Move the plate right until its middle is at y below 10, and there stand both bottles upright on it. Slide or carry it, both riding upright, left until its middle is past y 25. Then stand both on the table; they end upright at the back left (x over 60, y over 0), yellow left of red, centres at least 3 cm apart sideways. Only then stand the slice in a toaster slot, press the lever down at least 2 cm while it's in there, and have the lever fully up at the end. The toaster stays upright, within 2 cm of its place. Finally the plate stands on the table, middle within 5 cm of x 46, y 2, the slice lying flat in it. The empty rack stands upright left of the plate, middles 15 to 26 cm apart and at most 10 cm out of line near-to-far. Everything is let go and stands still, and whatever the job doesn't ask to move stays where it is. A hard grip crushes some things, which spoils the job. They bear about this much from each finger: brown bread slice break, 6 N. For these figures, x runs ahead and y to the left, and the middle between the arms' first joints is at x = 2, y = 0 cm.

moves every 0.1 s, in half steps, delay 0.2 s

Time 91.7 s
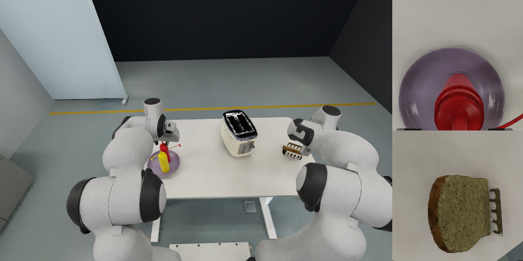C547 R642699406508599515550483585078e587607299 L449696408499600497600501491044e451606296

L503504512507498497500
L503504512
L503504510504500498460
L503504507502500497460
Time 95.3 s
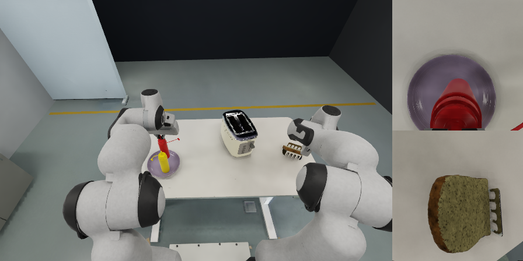C547 R642699406508599515550483585078e587607299 L449684410500600499600500492009e451605293

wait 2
L502486504
L501474508
L503472537
L505472565
L505480568
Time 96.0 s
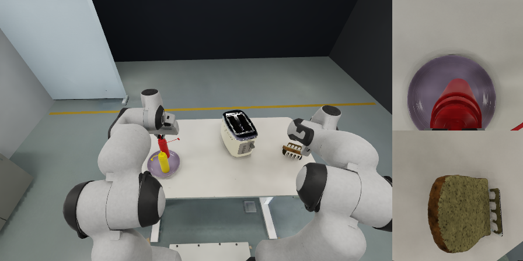C547 R642699406508599515550483585078e587607299 L449683411500600500600500492009e451605295

L507496586
L507508596498498499491
L508510599
L510518603
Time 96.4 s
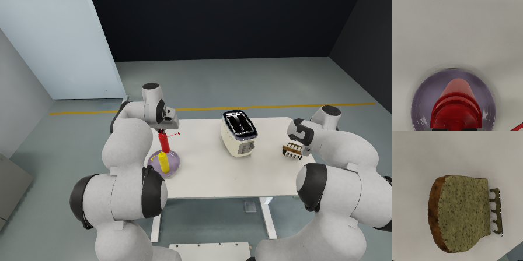C547 R642699406508599515550483585078e587607299 L450681419499600501600501492009e451607300

L513524603495496497491
L515526597496496495491
L514536574496496495491
L511540550497496493491
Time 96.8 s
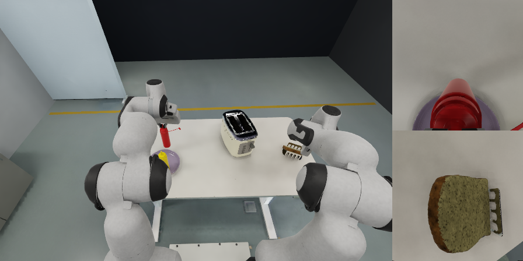C547 R642699406508599515550483585078e587607299 L450684431498600501600502492009e452612312

L509538531497496493491
L509528521500496493491
L510520520502496494491
L510514520505496493491
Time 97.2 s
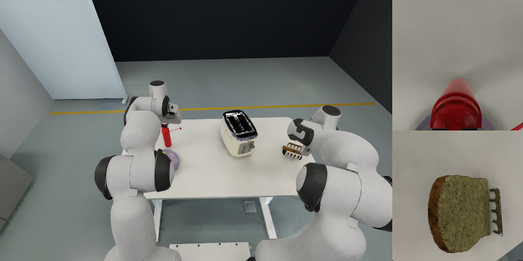C547 R642699406508599515550483585078e587607299 L450692437498600498600502492009e453617320

L510512520505496493491
L510512517505496493491
L508514516505496493491
L510516514505496493491
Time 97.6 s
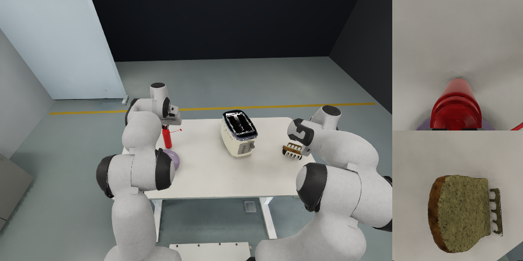C547 R642699406508599515550483585078e587607299 L450695438498600498600502492009e453618321

L511512513505496493491
L511508513505496493491
L510502510505496493491
L510500510505496493491
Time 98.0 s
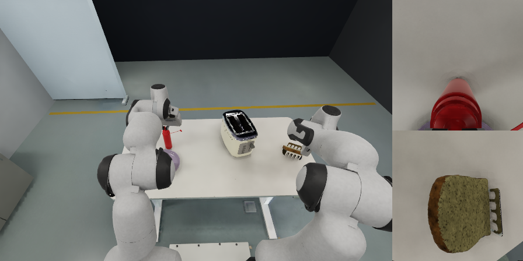C547 R642699406508599515550483585078e587607299 L450697438498600498600502492009e453619322

L510500510505496493491
L510500510505496493491
L507500507503498495491
L505500503
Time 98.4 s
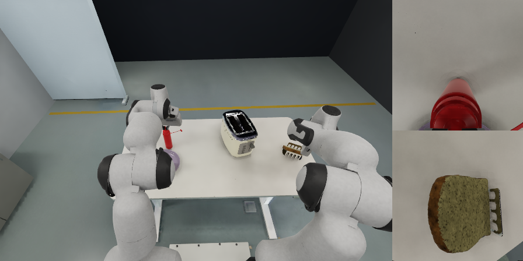C547 R642699406508599515550483585078e587607299 L451697439499600498600501492009e453619322

hold
hold
hold
hold
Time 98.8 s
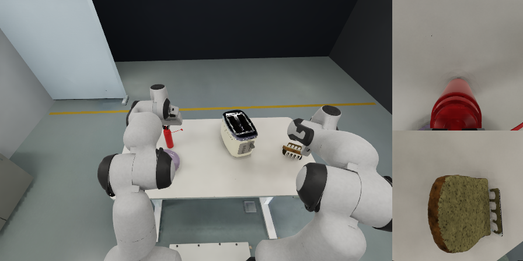C547 R642699406508599515550483585078e587607299 L451697440500600500600500493009e453619323

hold
L500500500500500500535
L500500500500500500535
L500500500500500500529
L500500500500500500508
hold
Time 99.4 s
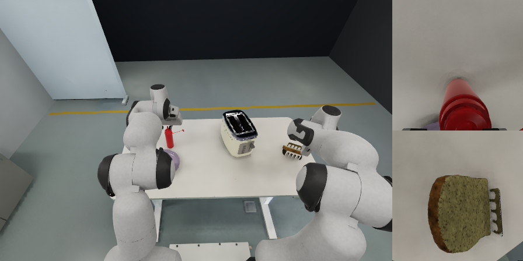C547 R642699406508599515550483585078e587607299 L451697440500600500600499493041e453619323

hold
hold
hold
hold
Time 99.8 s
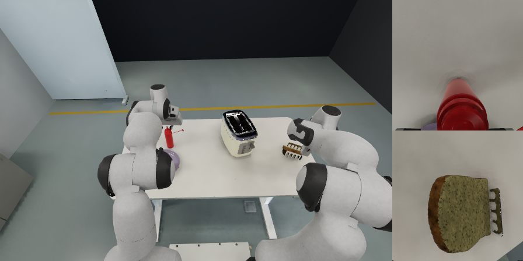C547 R642699406508599515550483585078e587607299 L451697440500600500600499493044e453619323

L498482499
L498466499
L497450473
L495440445499502502500
L496438423497504500500
L492446398496506502500
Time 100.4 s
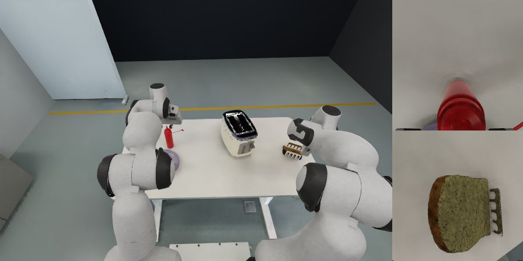C547 R642699406508599515550483585078e587607299 L451695440501600501600499493044e453618321

L491458383496508502500
L489466374495510504500
L490476394495508504500
L489478396497508505500
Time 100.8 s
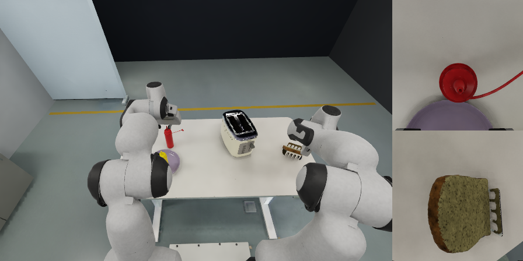C547 R642699406508599515550483585078e587607299 L451688430502600501600498492044e452612312

L486480392499510504500
L486478386499510504500
L487482405501508506500
L485480408501508506500
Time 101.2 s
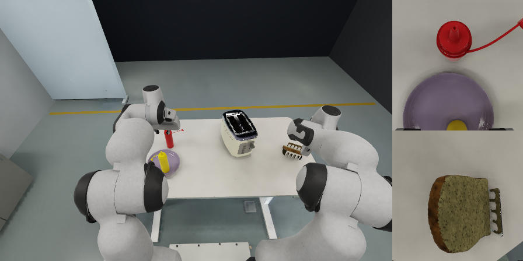C547 R642699406508599515550483585078e587607299 L451685418503600499599497490044e451607301

L485482415501508506500
L485486421501508506500
L486488426501508506500
L485488435501508506500
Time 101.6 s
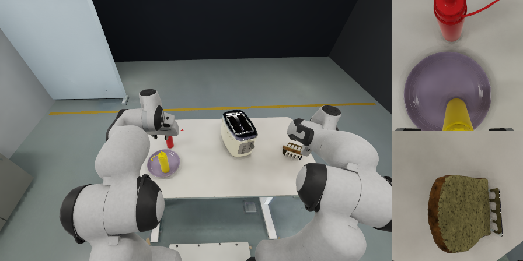C547 R642699406508599515550483585078e587607299 L450682407503600499599497488044e450604290

L487490446501506506500
L487492453501506506500
L487494459501506506500
L487494463501506506500
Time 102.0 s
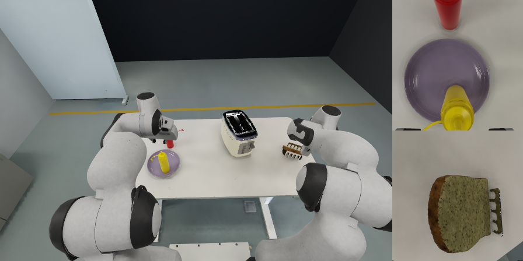C547 R642699406508599515550483585078e587607299 L449681399503600499599497486044e450603282

L488494465501506506500
L487494466501504506500
L488494469501504506500
L489496475501504506500
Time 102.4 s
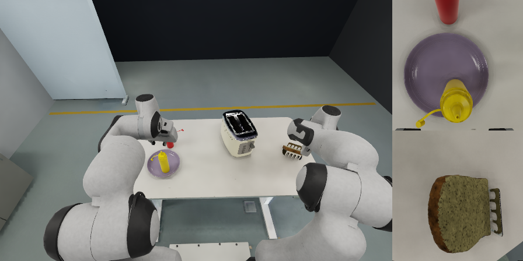C547 R642699406508599515550483585078e587607299 L449680396503600500599497485044e450603279

L488496479501504506500
L487498483501504506500
L488498486501504506500
L488498489501504506500
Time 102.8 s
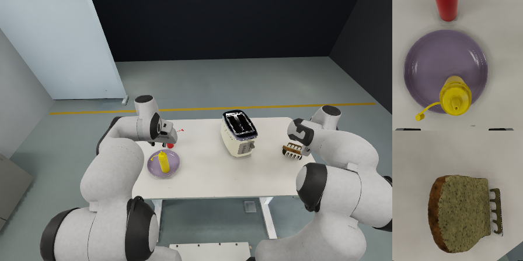C547 R642699406508599515550483585078e587607299 L449680394503600500599497485044e449602276

L488498489501504506500
L490498490
L493498493
L496498495
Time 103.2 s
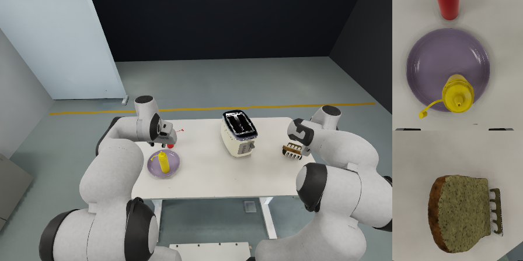C547 R642699406508599515550483585078e587607299 L448680393501600500599499484044e449602276

hold
hold
hold
hold
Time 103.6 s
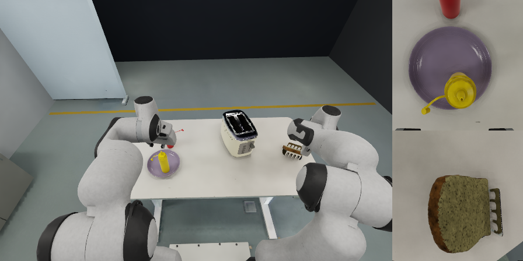C547 R642699406508599515550483585078e587607299 L448679392500600500599500483044e449602274

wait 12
L504518508
L506534512
L510562514
L510582514
L511588513
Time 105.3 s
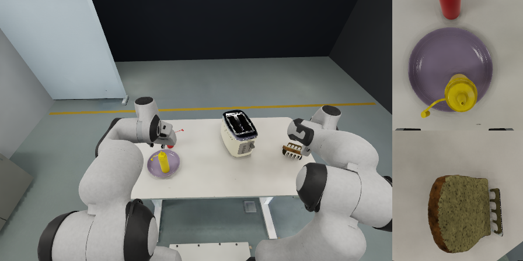C547 R642699406508599515550483585078e587607299 L448681393500600501599500483044e449602276

L509578509
L507566505
L504540501
L504520498
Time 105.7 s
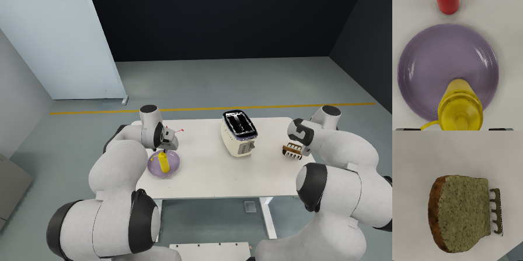C547 R642699406508599515550483585078e587607299 L449695395500600500598500482044e450603282

L504504498
L504498498
L504498498
L504498498
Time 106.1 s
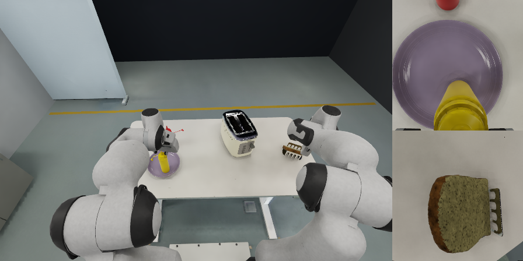C547 R642699406508599515550483585078e587607299 L449698395499600500598501482044e450603283

L504498498500498497460
L504498498500498497460
L504498498500498497473
L504498498498498499486
L502498497500498500486
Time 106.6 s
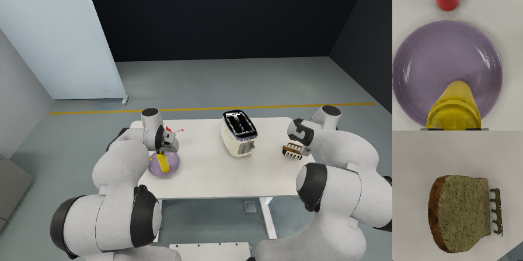C547 R642699406508599515550483585078e587607299 L449698395500600500598500483014e450603283

L502498497500498500486
L502488497
L501476498
L501450498
L502426497
L501424496
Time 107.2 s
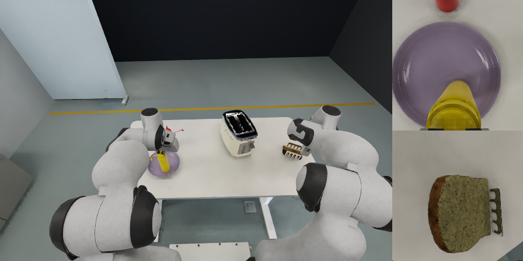C547 R642699406508599515550483585078e587607299 L449697395500600501599500483014e450603283

L501430498
L501454498
L501476498
L501490498494500501490
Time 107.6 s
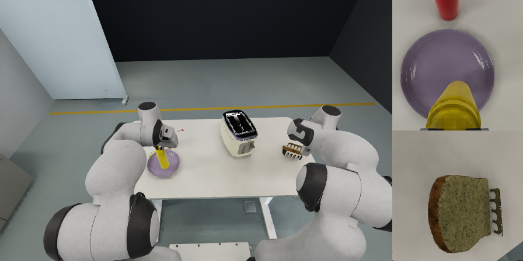C547 R642699406508599515550483585078e587607299 L449687395501600502599500483014e450603279

L502496501494500501490
L502496501494500501490
L502496501
L500496503
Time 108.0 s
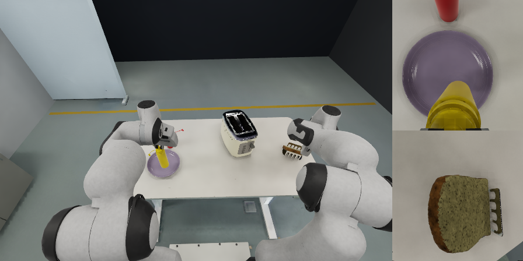C547 R642699406508599515550483585078e587607299 L449686395501600502599500483014e450602278

L501496506
L501500506
L501502506
L499504504
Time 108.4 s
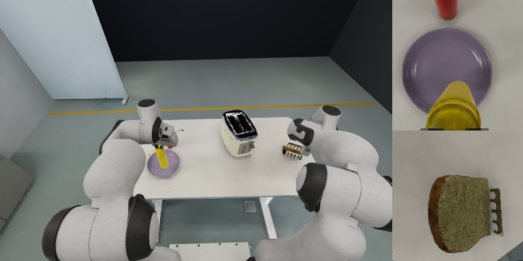C547 R642699406508599515550483585078e587607299 L449685394501600500598499483014e450603278

L499504502
hold
hold
hold
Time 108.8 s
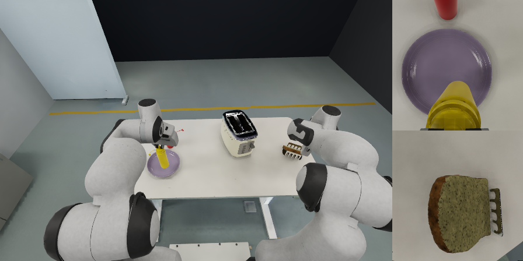C547 R642699406508599515550483585078e587607299 L449685395501600500598499483014e450603279

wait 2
L491496513500502500490
L483494524500506500490
L469490549500510500490
L457490570499516502490
L450492580499520502490
L445492586497522500490
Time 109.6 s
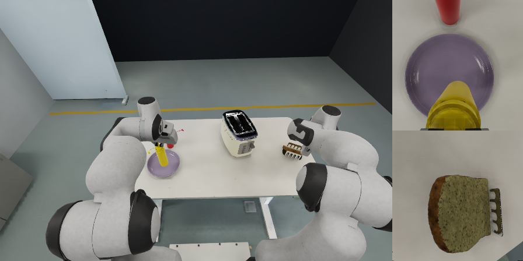C547 R642699406508599515550483585078e587607299 L448684398500600501598500482014e450603282

L445492591497522500490
L445490594498524499490
L446490596498524499490
L446492596497524498490
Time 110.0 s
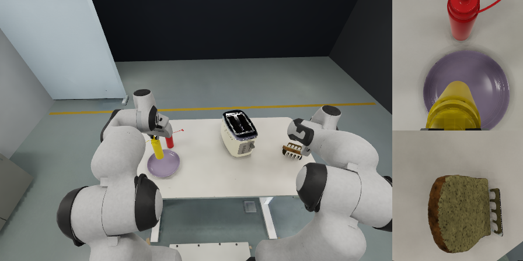C547 R642699406508599515550483585078e587607299 L441682410499600501597501474014e450605292

L446492599497524498490
L447508598497524498490
L448524596500522497490
L452536588500522497490
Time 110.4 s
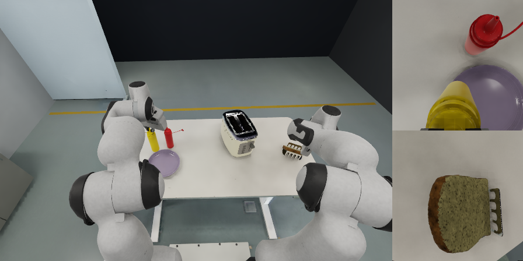C547 R642699406508599515550483585078e587607299 L433680424499600500593501464014e449609305

L465550563500516497490
L478554541498512499490
L488552523501508498490
L493542517503508500490
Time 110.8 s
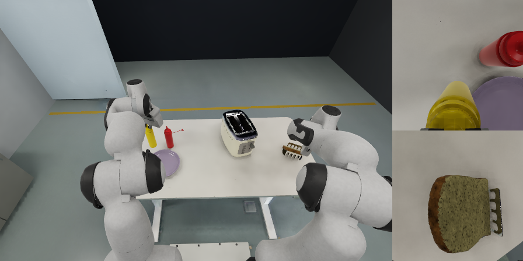C547 R642699406508599515550483585078e587607299 L428686432500600499591500458014e447614315

L492534514506506499490
L493526513506506499490
L493522510507506497490
L494520508507506497490
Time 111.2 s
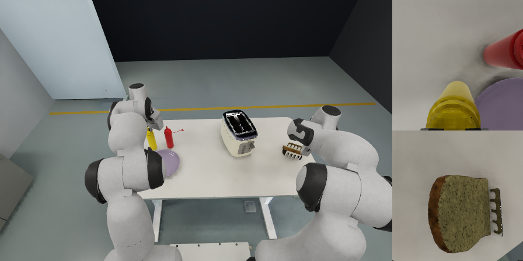C547 R642699406508599515550483585078e587607299 L427693434499600497590499457014e447617319

L494522505507506497490
L492522504506506499490
L493524503506506499490
L493518503507506497490
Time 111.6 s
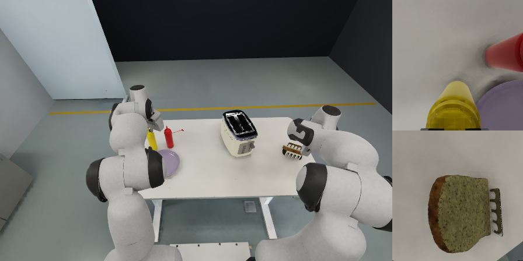C547 R642699406508599515550483585078e587607299 L428696435500600497590499457014e447618320

L493512503508506499490
L493506503508506499490
L494504501506506499490
L493502500506504499490
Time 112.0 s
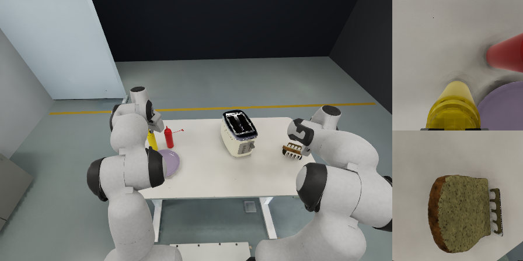C547 R642699406508599515550483585078e587607299 L428698435500600497590499457014e447618321

L493504500506504499490
L494502498506504499490
L495502497
L498498496
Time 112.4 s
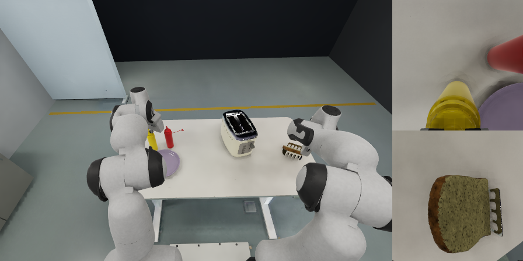C547 R642699406508599515550483585078e587607299 L427698435500600498590500456014e447618321

L499498494
L502498494
L501498496
L502498497
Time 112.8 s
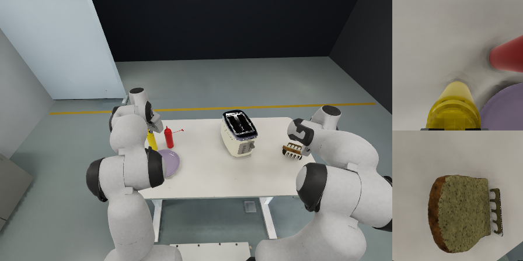C547 R642699406508599515550483585078e587607299 L426699435500600500589500455014e447618321

hold
hold
hold
hold
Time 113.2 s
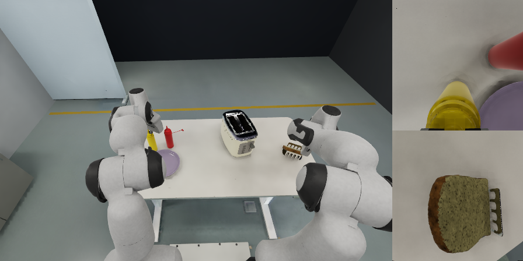C547 R642699406508599515550483585078e587607299 L427699435500600500589500455014e447617320

L502498501500500500531
L502498501500500500531
L502498501500500500527
L499500502500500500505
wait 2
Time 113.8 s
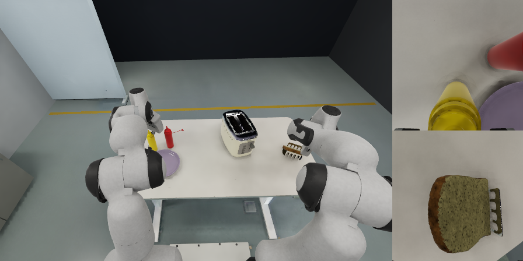C547 R642699406508599515550483585078e587607299 L427698435500600500589500455045e447617320

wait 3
L502484501
L500466500
L490482476497494490500
L482500450491488481500
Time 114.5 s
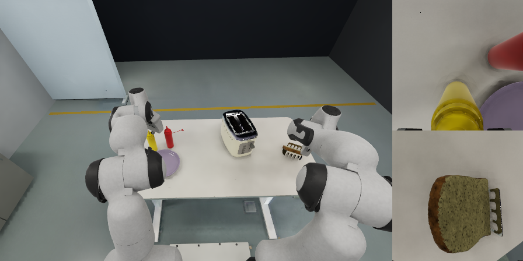C547 R642699406508599515550483585078e587607299 L427698435500600500589500455042e447617320

L476514441488488479500
L472536429486488478500
L475548425487488476500
L478556420487486473500
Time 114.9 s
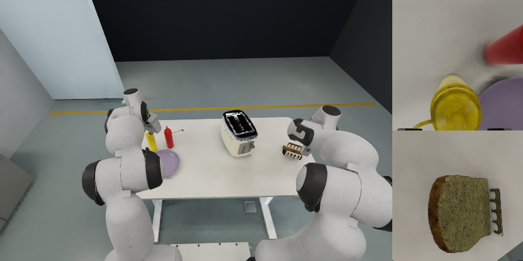C547 R642699406508599515550483585078e587607299 L424698431507600499591493460042e446616318

L485542435490490480500
L485540438491492481500
L491534444493492483500
L491532447493492483500
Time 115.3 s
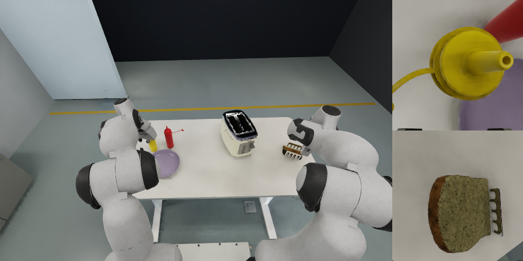C547 R642699406508599515550483585078e587607299 L420707421520598494592479467042e443615316

L491528451494492484500
L492524460495494487500
L494516467495496489500
L497512473496498492493
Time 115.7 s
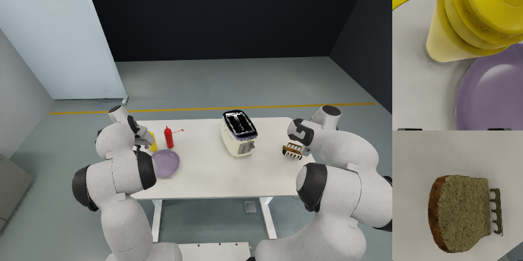C547 R642699406508599515550483585078e587607299 L418712415527596492592472472042e442615315

L499508477496498492493
L499508477496498492500
L499508477496498492505
L497508476496498492500
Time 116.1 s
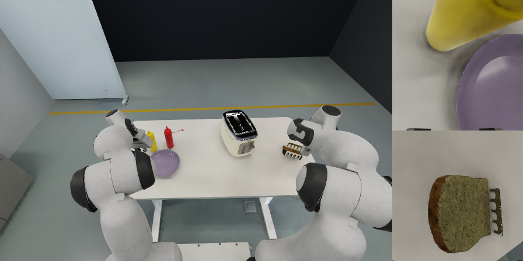C547 R642699406508599515550483585078e587607299 L417715412531595491591468475033e441615315

L498506479497498493500
L497502483497500493500
L499500487
L503496490
